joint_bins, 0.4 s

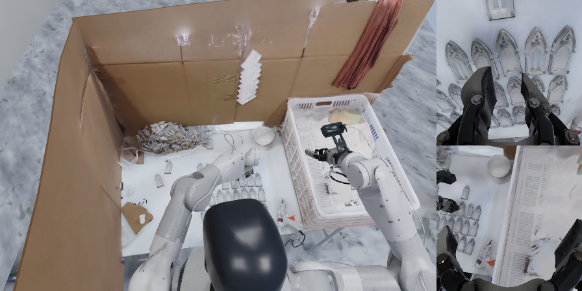R joints -95 17 129 -107 20 14 66, 455 -344 384, 77 21 -60, 26 -97 -2, 126. L joints -18 -109 47 -47 -75 39 -53, 502 -70 58, 14 0 -99, -2 -100 0, 32. Camera -90 34 1214, 56 1 -83, 0 -100 -1

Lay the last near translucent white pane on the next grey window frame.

128 128 128 128 128 128 128 255 112 140 125 94 137 104 131 66
